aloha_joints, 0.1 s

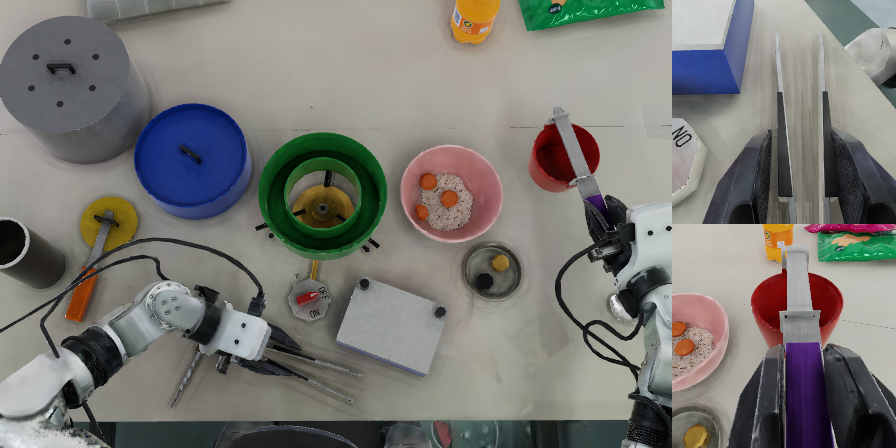R joints -26 -61 -1 22 50 23 35, 384 -299 133, 87 33 -36, 35 -94 1, 20. L joints -41 64 -66 6 -37 -22 -56, 181 54 22, -22 -84 -49, -97 26 -1, 28. Camera 93 -16 923, 29 3 -96, 10 -99 0
[-0.718, 1.122, -1.158, 0.109, -0.646, -0.379, -0.982, 0.34, -0.462, -1.063, -0.025, 0.376, 0.872, 0.408, 0.605, 0.25]

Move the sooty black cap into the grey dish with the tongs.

[-0.701, 1.090, -1.162, 0.157, -0.652, -0.422, -0.994, 0.34, -0.462, -1.063, -0.025, 0.376, 0.872, 0.408, 0.605, 0.00]
